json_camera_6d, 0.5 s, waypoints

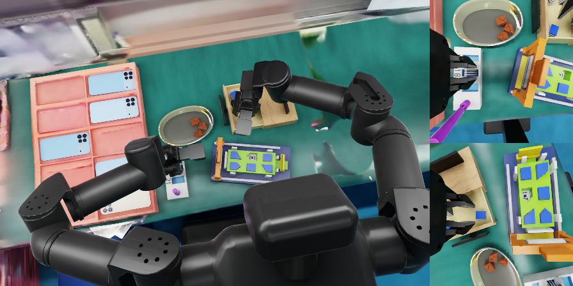R 100 -105 1177, 0 26 97, -99 -15 4, 34. L -127 80 1147, 17 23 96, 16 95 -25, 23. Camera 1175, 0 -26 -97
{"right": {"position": [0.100, -0.105, 1.177], "rotation": [-0.152, 0.954, -0.257, -0.988, -0.148, 0.037], "gripper": 0.034}, "left": {"position": [-0.127, 0.080, 1.147], "rotation": [0.972, -0.195, -0.129, 0.158, 0.954, -0.255], "gripper": 0.023}}

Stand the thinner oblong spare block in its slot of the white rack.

{"right": {"position": [0.099, -0.102, 1.190], "rotation": [-0.153, 0.984, -0.087, -0.988, -0.150, 0.036], "gripper": 0.035}, "left": {"position": [-0.127, 0.075, 1.126], "rotation": [0.974, -0.186, -0.126, 0.150, 0.956, -0.251], "gripper": 0.022}}
